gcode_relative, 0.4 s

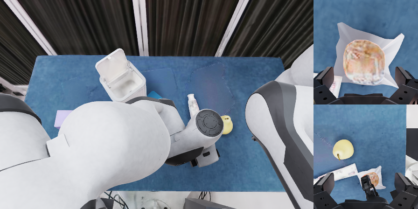R 318 -249 290, -7 2 -100, -100 -1 7, 85. L 277 -99 60, 1 0 -100, -43 90 0, 85. Camera 123 14 864, 36 3 -93, 10 -100 0

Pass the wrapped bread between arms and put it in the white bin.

T2 G91 G1 X0.4 Y0.1 Z-25.1
